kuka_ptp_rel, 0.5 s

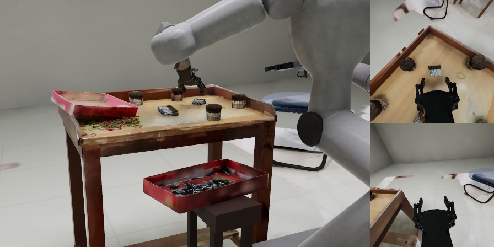R joints 0 9 0 -103 11 27 7, 569 -208 120, 95 17 -25, 17 -99 -4, 70. L joints -42 53 49 -88 -34 44 -39, 512 216 65, 39 -47 -79, -77 -64 0, 70. Camera -901 875 348, 88 -39 -26, -40 -91 0

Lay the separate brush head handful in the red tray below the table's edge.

L: PTP_REL {A1 1.54, A2 -7.60, A3 0.84, A4 5.21, A5 0.97, A6 -0.96, A7 5.93}
L: GRIP(70.4)
